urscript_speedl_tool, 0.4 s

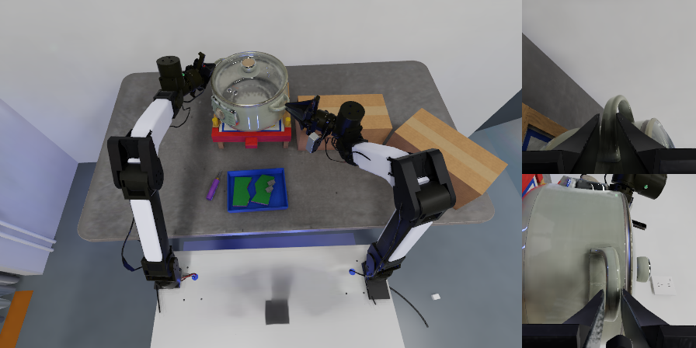R 69 611 551, -87 -2 48, 1 -100 -3, 12. L -173 618 730, 51 26 82, 41 -91 4, 13. Camera 862, -2 88 47, 100 2 0

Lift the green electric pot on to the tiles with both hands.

speedl(in_tool([0.002, 0.002, 0.000, -0.01, 0.00, 0.01]), a=5) # right
rq_move(255) # right
speedl(in_tool([-0.003, 0.003, 0.000, 0.00, 0.00, 0.00]), a=5) # left
rq_move(255) # left
